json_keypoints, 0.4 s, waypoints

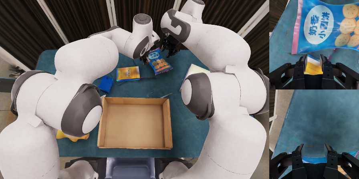R 693 -217 109, -13 23 -96, -87 -48 0, 45. L 634 -74 108, 4 -6 -100, -83 -56 0, 30. Camera 150 -27 874, 36 0 -93, 1 -100 0
{"right": {"points": [709.2, -244.8, 224.7, 721.5, -201.1, 109.0, 665.0, -232.4, 109.2]}, "left": {"points": [629.6, -66.7, 228.0, 613.4, -87.8, 108.3, 655.0, -60.0, 108.3]}}

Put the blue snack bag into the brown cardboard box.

{"right": {"points": [678.4, -235.8, 235.8, 691.6, -192.2, 120.1, 634.2, -222.7, 120.3]}, "left": {"points": [603.8, -59.8, 240.6, 588.3, -82.5, 121.2, 630.2, -55.5, 121.0]}}
